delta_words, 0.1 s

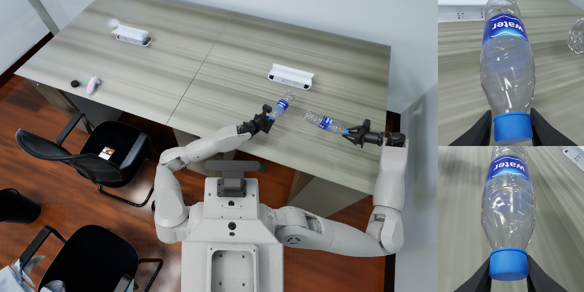R 637 1030 623, -76 44 49, 54 -2 84, 31. L 261 1030 714, 67 42 61, 71 -15 -69, 37. Camera 1142, -1 88 47, 100 2 0

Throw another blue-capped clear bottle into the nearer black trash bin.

R left 2 up 5 away 1 tipleft 1 close 31 L left 8 up 3 near 1 tipaway 0 close 37
